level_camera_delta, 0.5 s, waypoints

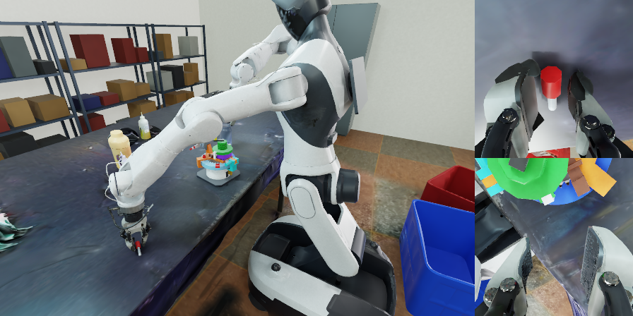R -37 408 1130, -24 96 -13, -47 1 88, 41. L -353 674 603, -2 99 -14, 87 8 48, 22. Camera 684, 0 47 88, 100 0 0

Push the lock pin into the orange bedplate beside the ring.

R500500500500500500501 L500493502500500500478
